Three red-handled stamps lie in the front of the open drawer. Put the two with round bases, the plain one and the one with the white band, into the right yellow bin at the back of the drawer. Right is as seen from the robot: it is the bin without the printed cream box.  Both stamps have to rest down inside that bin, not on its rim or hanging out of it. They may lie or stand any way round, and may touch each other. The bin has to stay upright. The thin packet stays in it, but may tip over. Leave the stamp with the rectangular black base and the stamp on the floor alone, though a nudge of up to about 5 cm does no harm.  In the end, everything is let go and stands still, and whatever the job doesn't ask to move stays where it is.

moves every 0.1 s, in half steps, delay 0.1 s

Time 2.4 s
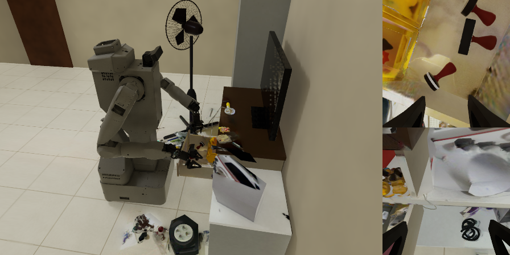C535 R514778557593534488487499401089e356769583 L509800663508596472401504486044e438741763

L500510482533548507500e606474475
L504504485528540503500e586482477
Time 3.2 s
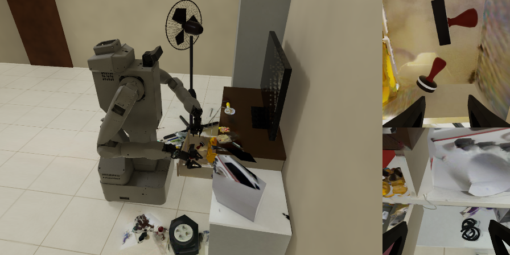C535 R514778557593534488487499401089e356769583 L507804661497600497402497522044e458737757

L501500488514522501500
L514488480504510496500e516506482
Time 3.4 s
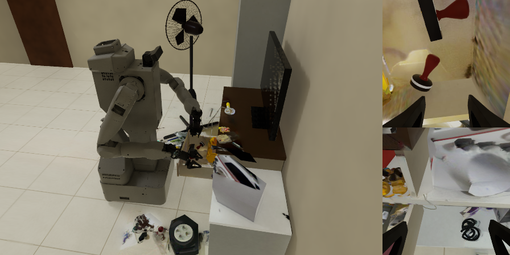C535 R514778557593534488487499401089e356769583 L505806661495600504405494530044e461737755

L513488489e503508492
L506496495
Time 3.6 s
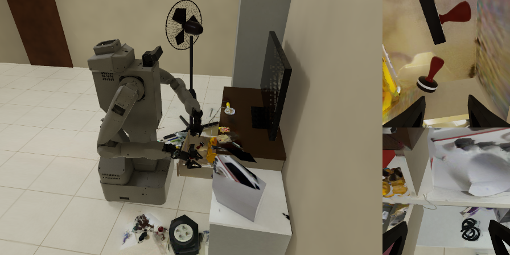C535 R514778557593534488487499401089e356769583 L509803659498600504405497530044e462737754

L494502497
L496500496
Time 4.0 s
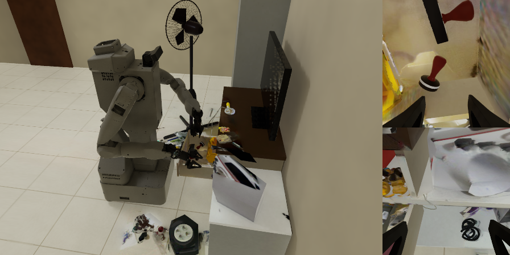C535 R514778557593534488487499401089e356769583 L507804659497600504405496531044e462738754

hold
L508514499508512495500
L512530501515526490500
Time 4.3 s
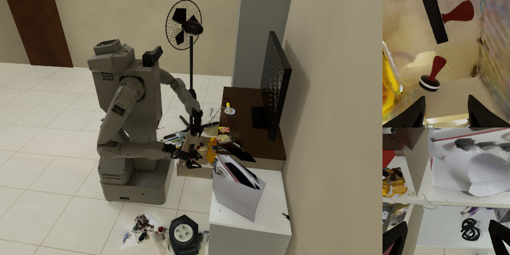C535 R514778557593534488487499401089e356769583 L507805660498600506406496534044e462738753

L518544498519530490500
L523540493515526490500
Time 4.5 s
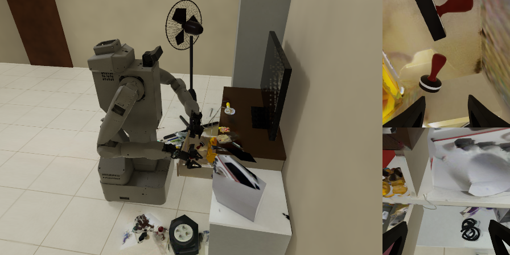C535 R514778557593534488487499401089e356769583 L508810661502599513410496544044e464738751

L521528494509518493500
L516522498508512495500
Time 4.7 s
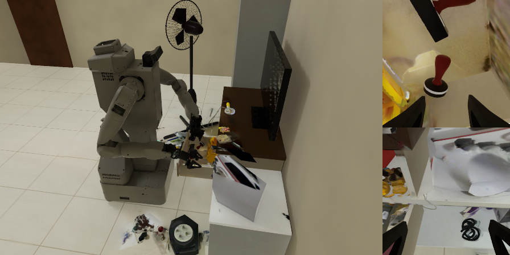C535 R514778557593534488487499401089e356769583 L509814660505598517414496550044e466739749

L512524501506510495500
L512522501506510495500
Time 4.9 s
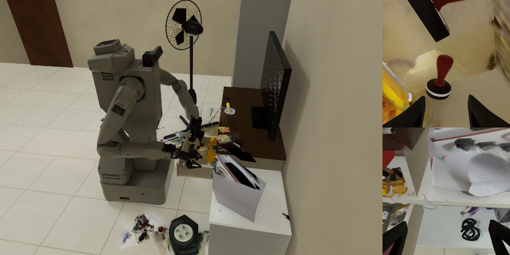C535 R514778557593534488487499401089e356769583 L511816661507598519415496553044e467739748

L508518499504508498500
L508514497504506498500
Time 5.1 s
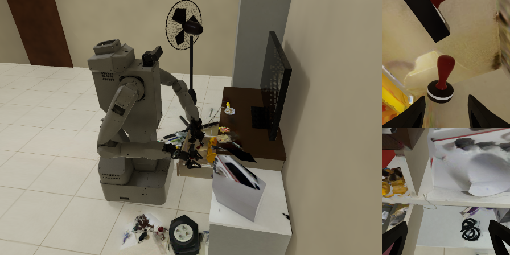C535 R514778557593534488487499401089e356769583 L511818661508598520417495556044e467739747

L508514497504506498500
L508514497504506498500
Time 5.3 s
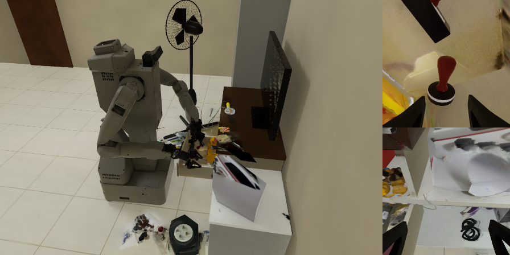C535 R514778557593534488487499401089e356769583 L512820661509597522418495557044e467740747

L508514497504506498500
L508510497502506498500
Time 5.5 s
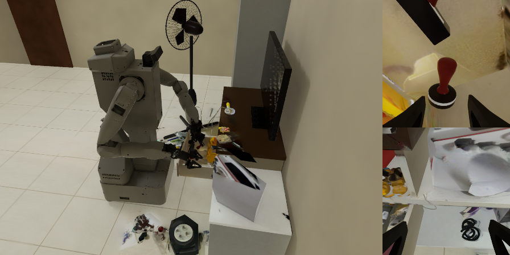C535 R514778557593534488487499401089e356769583 L512821661510597523419494559044e468740746

L506504497
L504500498
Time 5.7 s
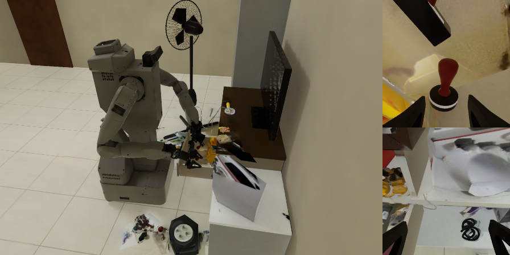C535 R514778557593534488487499401089e356769583 L512822661511597523420495560044e468740746

hold
hold
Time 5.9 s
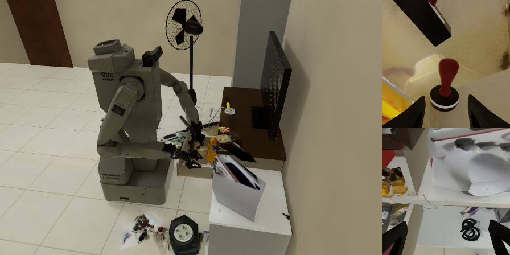C535 R514778557593534488487499401089e356769583 L512822661511597523420495560044e468740746

L504520504502502496500
L507536509
L503540512502502498500
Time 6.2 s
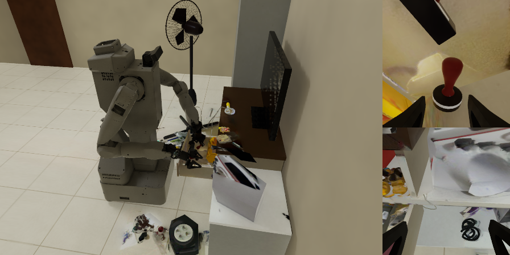C535 R514778557593534488487499401089e356769583 L515824662514596523421497561044e468741745

L499524506
L494520503
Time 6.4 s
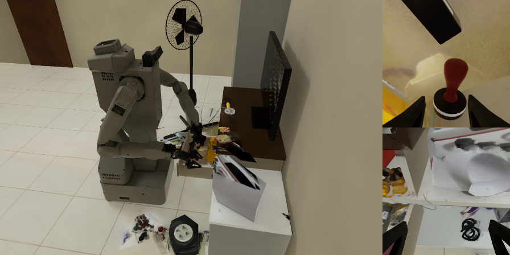C535 R514778557593534488487499401089e356769583 L515827663514596524421497561044e467741745

L498520502500502500500
L500520504
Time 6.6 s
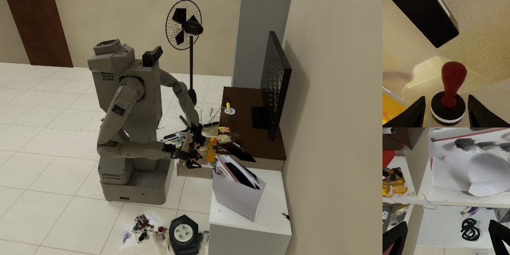C535 R514778557593534488487499401089e356769583 L515828663515596523421497561044e467742745

L498520504
L498514502502502500500
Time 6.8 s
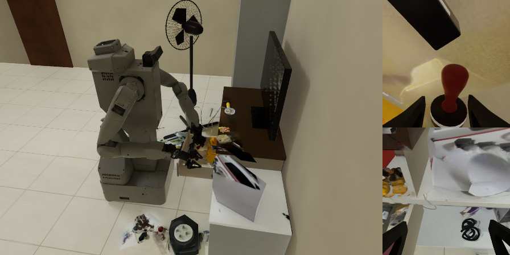C535 R514778557593534488487499401089e356769583 L516830664515596524421497561044e467742745

L496514500
L498514500
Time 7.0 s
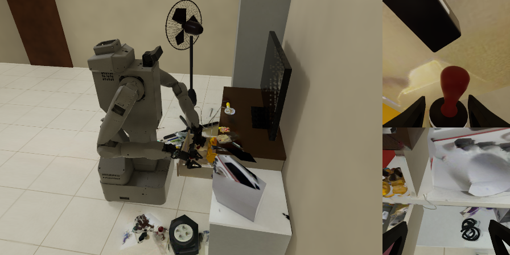C535 R514778557593534488487499401089e356769583 L515831664515596524421497562044e467743744

L500516502
L498512502
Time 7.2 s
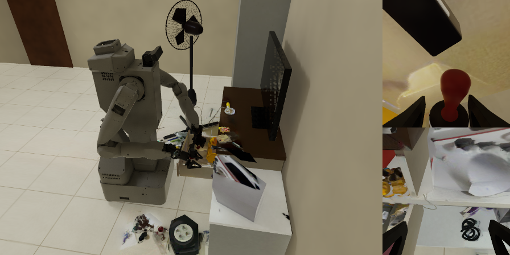C535 R514778557593534488487499401089e356769583 L516833664515596524422497562044e466743744

L496506498498500500460
L496502496498500500460e490508499
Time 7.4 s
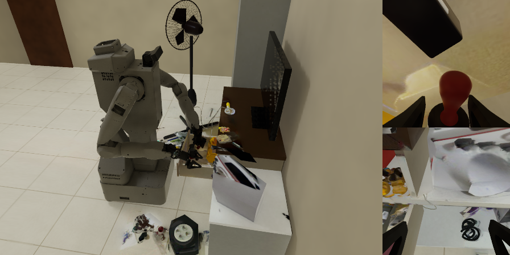C535 R514778557593534488487499401089e356769583 L516833665516596524422497562037e466743744

L494502499500500500470
L492504501500500502478
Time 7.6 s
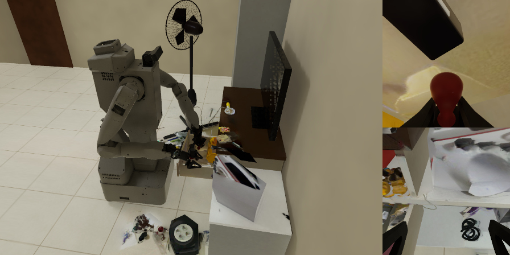C535 R514778557593534488487499401089e356769583 L516833664516596524421498562023e465744744

L496500498500500502478
L498500500500500500478
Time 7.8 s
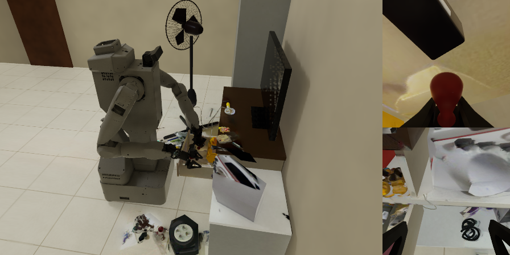C535 R514778557593534488487499401089e356769583 L516833664516596524421498562023e465744744

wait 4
L495478492500500502490
L492454485
L505428469502506498490
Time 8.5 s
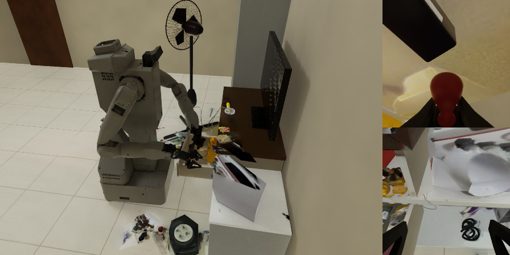C535 R514778557593534488487499401089e356769583 L513831663513596524422495562023e466744744

L520414462503512494490
L534418458505524487490
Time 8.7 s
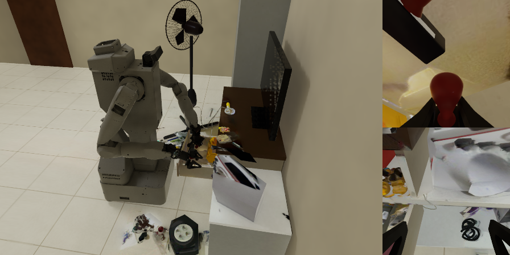C535 R514778557593534488487499401089e356769583 L513824661514595526424494565023e468742743

L533430454504532485490
L526446457505536487490
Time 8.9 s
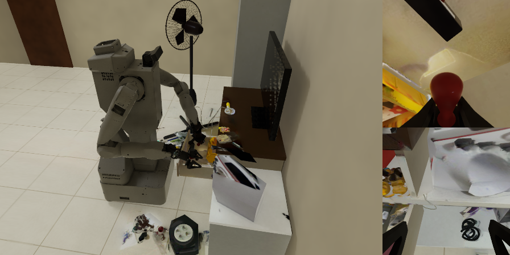C535 R514778557593534488487499401089e356769583 L517818657521594526429496571023e471740743

L522454461505534489490
L522460465503534488490e535470492
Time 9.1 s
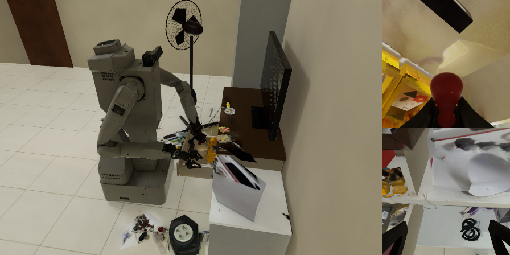C535 R514778557593534488487499401089e356769583 L519813653529593524441497581023e475738741

L524466465503536488490e532472495
L534464464501536486490
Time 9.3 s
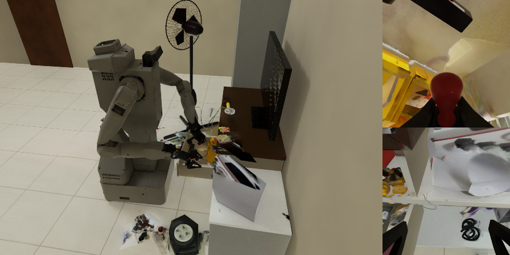C535 R514778557593534488487499401089e356769583 L519811650534592522452497588023e478736741

L534466464499534486490
L526476465499536488490
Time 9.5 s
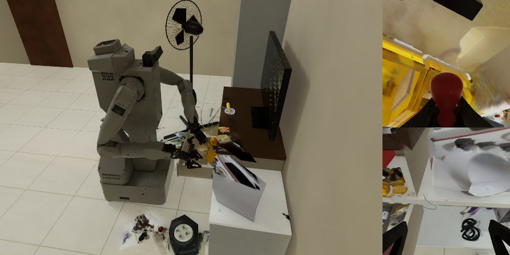C535 R514778557593534488487499401089e356769583 L523807646541590517463500593023e479734741

L521484470499536490490
L523488471499536492490e495502507
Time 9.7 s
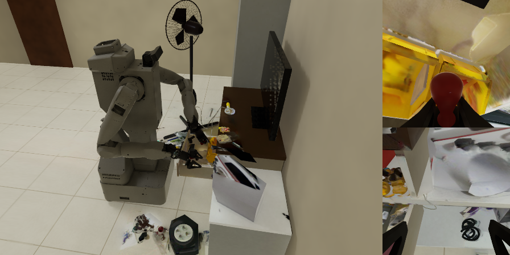C535 R514778557593534488487499401089e356769583 L524807643545589511476501597023e480733741

L527490471497536492490e489506507
L523500473495534492490
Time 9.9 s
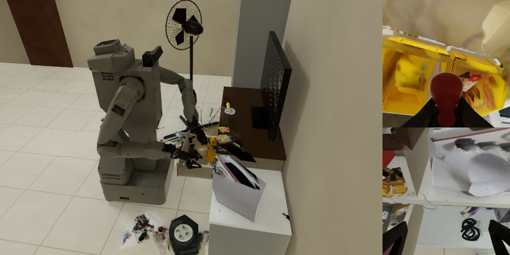C535 R514778557593534488487499401089e356769583 L528804638550587502490503599023e480733741

L516514482500534496490
L524516481500534496490
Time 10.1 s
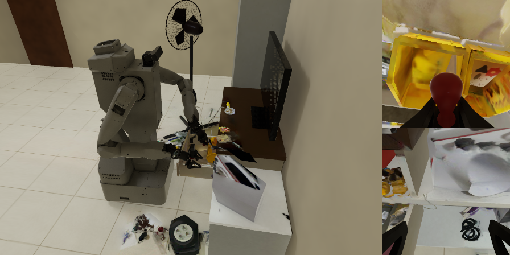C535 R514778557593534488487499401089e356769583 L527807636549587495503504600023e480732741

L538514478497534494490e494504503
L540514482497520494490e489516495
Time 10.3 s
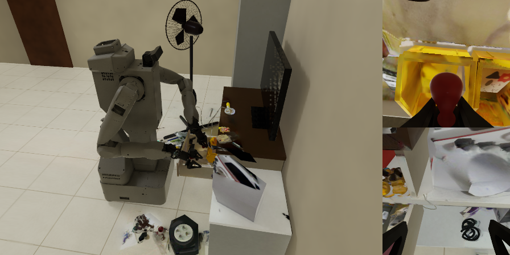C535 R514778557593534488487499401089e356769583 L530808632550586487517505598023e480732741

L527522493500506498490
L505534493
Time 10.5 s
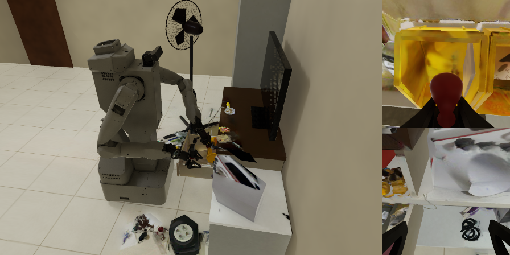C535 R514778557593534488487499401089e356769583 L536809633552585487518504598023e479733741

L504524483498504502490
L508512485e493518489
